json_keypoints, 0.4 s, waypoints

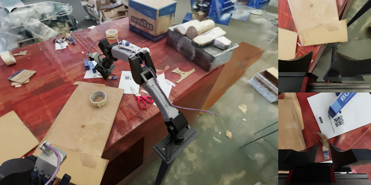R 586 -297 23, 45 30 -84, 57 -82 1, 48. L 132 158 145, 43 -46 -77, -87 -44 -22, 87. Camera -132 6 697, 51 -42 -75, -63 -77 0
{"right": {"points": [532.0, -333.4, 123.4, 566.8, -268.9, 22.4, 605.4, -325.0, 22.8]}, "left": {"points": [80.1, 213.8, 238.2, 85.9, 134.6, 133.6, 178.4, 182.1, 157.2]}}

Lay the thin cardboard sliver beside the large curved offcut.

{"right": {"points": [528.0, -340.2, 113.9, 561.4, -274.5, 13.1, 600.1, -331.7, 12.3]}, "left": {"points": [79.9, 213.7, 237.7, 85.9, 134.3, 133.2, 178.6, 182.2, 157.0]}}
